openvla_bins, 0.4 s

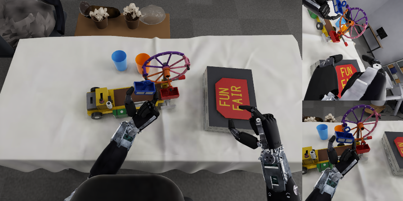R 257 44 608, -60 -60 52, 37 -79 -49, 45, tips 28 7 146, 17 74 142, 2 26 75, -14 30 76, -32 34 79. L -25 -37 685, 8 -95 -32, 95 -2 30, 69, tips -16 3 143, -7 93 137, 6 33 70, 22 35 69, 39 39 69. Camera 772, 0 -42 -91

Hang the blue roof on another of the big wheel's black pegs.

128 128 128 128 128 128 129 128 128 128 128 128 128 128 128 128 128 128 128 128 128 128 129 127 132 127 130 125 56 128 128 128 128 128 128 128 128 128 128 128 128 128 128 128
